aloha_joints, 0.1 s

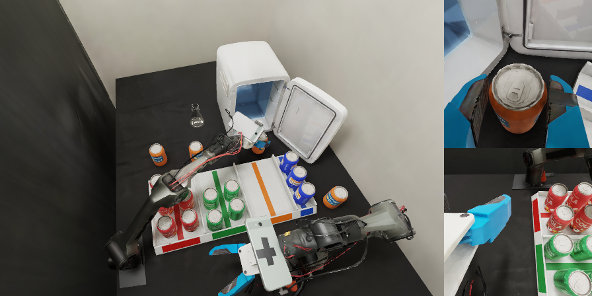R joints 86 45 -56 -3 48 140, -73 -14 267, -14 81 -57, 98 19 2, 88. L joints 28 146 -135 -3 30 140, 519 -225 96, 56 -59 -58, -73 -69 0, 55. Camera -131 -11 971, 56 -2 -83, -1 -100 2
[0.484, 2.545, -2.362, -0.048, 0.519, 2.436, 0.61, 1.502, 0.792, -0.975, -0.046, 0.834, 2.439, 0.97]

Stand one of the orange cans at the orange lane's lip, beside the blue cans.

[0.471, 2.496, -2.351, -0.044, 0.519, 2.429, 0.31, 1.502, 0.792, -0.975, -0.046, 0.834, 2.439, 0.98]
